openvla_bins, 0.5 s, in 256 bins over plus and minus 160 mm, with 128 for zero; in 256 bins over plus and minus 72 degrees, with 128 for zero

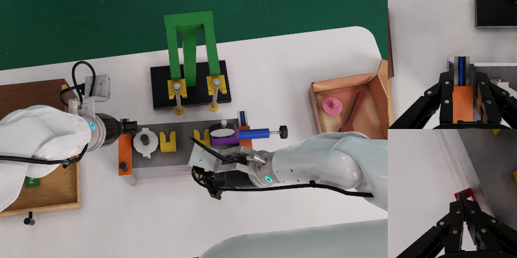R 16 116 910, -48 17 86, 27 -90 33, 0. L -168 -5 898, 9 -5 99, 99 -11 -10, 23. Camera 980, 0 -34 -94

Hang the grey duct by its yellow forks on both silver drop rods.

145 122 90 123 125 126 0 128 128 128 128 128 128 0
